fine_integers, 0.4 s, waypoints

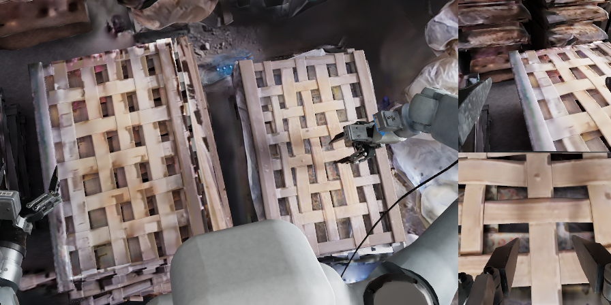R 420 -340 216, 10 57 -82, 99 -4 9, 53. L 417 333 540, 94 -25 -24, -26 -97 0, 101. Camera -21 34 1588, 34 -7 -94, -21 -98 0
42001,-33964,21553,-19212,-18941,-6999,5258,41737,33313,53967,23340,-3076,18235,10140

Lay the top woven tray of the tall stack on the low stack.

41254,-38150,28280,-19217,-18929,-7018,10133,41737,33313,53967,23340,-3076,18235,10140
